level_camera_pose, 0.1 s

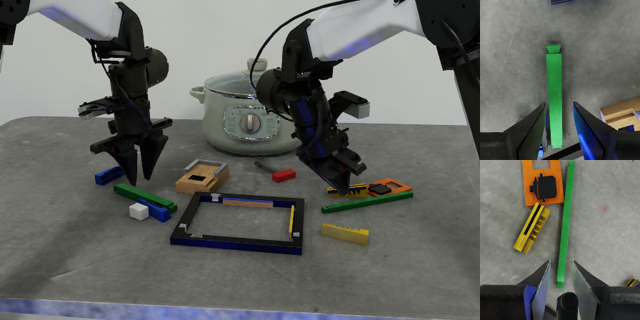R 162 323 701, 40 89 23, 43 4 -90, 22. L -172 324 742, 2 100 2, 61 -3 79, 28. Camera 368, 0 37 93, 100 0 0
R540581425540589523543504410022 L457581435502600502561497579028

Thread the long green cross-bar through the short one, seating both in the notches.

R542582425544587520539501408022 L456582435500600500560500580028
